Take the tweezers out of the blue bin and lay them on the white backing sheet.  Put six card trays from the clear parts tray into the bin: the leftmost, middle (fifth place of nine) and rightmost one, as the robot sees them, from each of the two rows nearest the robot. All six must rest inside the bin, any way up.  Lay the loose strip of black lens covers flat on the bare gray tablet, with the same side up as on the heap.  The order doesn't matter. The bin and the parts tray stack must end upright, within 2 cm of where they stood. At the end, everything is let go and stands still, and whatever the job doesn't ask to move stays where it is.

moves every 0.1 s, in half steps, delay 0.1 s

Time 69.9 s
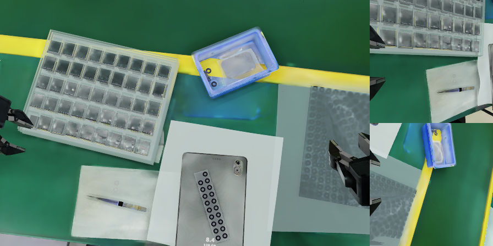C577 R569693281485577563597500523044e634606201 L426712286548587485477496403040e385624221

L506488526
L509500533
L511512535
L510516525
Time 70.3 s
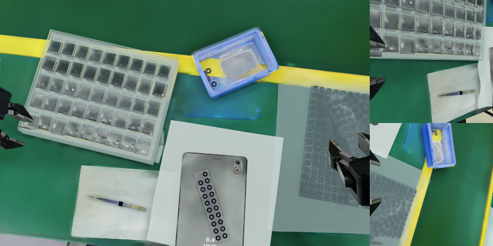C577 R569693281485577563597500523044e634606201 L426712290547587485477496403040e386625223

L507516515
L505508508
L507500505
L507496507
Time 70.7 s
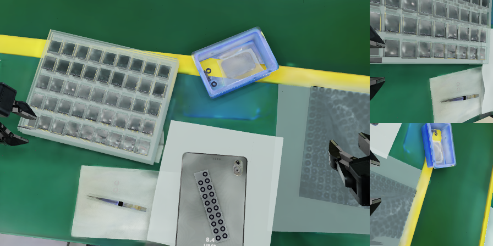C577 R569693281485577563597500523044e634606201 L426715291547587485477496403040e389629225

L507496507
L507496507
L505496506
L504496504
L502498502
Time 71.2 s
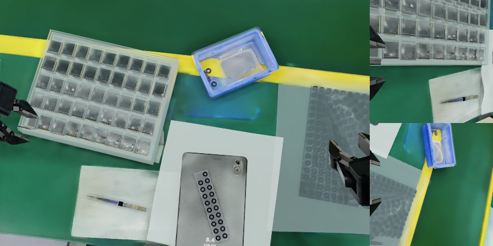C577 R569693281485577563597500523044e634606201 L426715292548587486477496403040e389629225

hold
hold
hold
L500500502500502500460
L500500500500502500460
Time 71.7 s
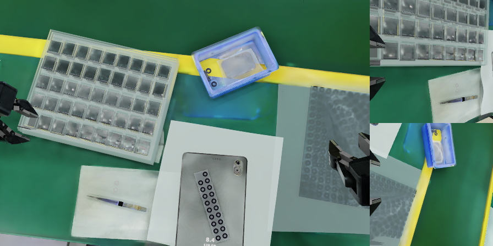C577 R569693281485577563597500523044e634606201 L427715292548587486477497403029e389629225

L500500500500500500472
L500500498500500500491
hold
hold
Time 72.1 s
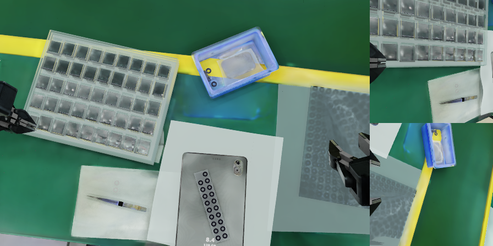C577 R569693281485577563597500523044e634606201 L427714292548587486477497403002e389628225

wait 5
L500480500
L500458500500498500499
L536458517506490501499
L571472528508482501499
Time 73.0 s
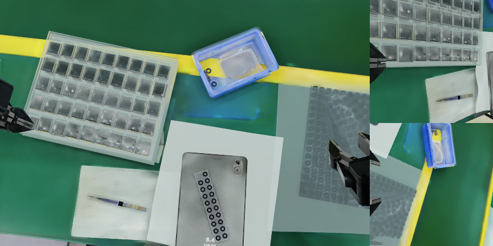C577 R569693281485577563597500523044e634606201 L428710293548587487479497402002e388627224

L603484531510482499499
L614492538510482499499
L620494539510482497499
L620494543510482497499
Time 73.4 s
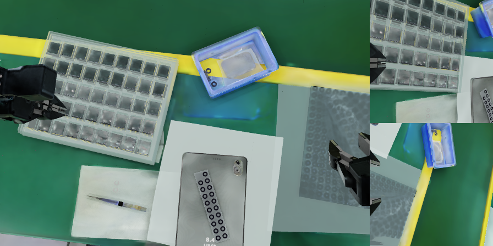C577 R569693281485577563597500523044e634606201 L448708300547588500495503400002e393633224

L620494543510482497499
L622492543512484497499
L620492541512484497499
L620492541510482497499
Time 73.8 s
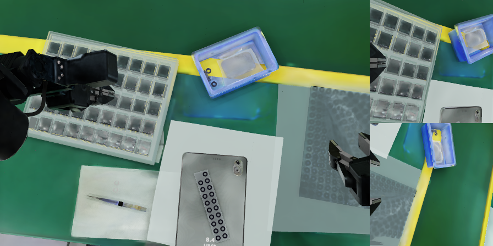C577 R569693281485577563597500523044e634606201 L467708307546588511506509401002e404643228

L622492541510482497499
L622492541510482499499
L618494542508482499499
L620494541510482497499
